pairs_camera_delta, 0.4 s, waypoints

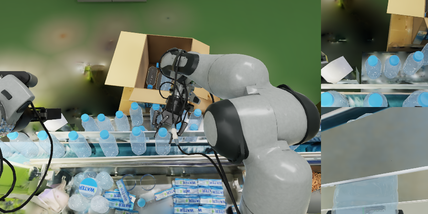R 10 126 908, -36 93 6, 90 36 -23, 59. L -329 17 635, 0 -1 100, 100 0 0, 89. Camera 1068, 0 -49 -87

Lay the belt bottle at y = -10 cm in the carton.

R: position x=+1 y=-32 z=-50 rotation rx=-0.2 ry=+0.4 rz=-0.2 grip=-40
